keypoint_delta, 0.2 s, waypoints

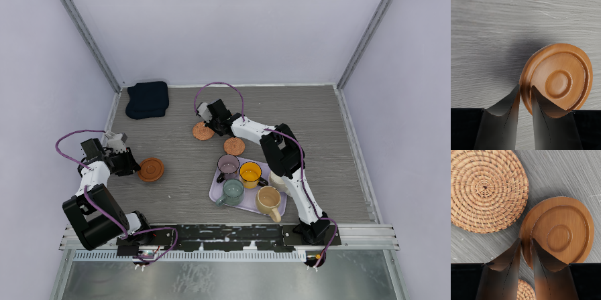R -58 925 641, -36 74 57, 58 -30 76, 12. L -383 888 428, 25 76 59, 95 -30 -2, 15. Camera 962, -2 87 49, 100 3 0

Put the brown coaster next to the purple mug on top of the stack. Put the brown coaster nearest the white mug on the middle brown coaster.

R500501501496504495514496512 L499500500488505500516496500
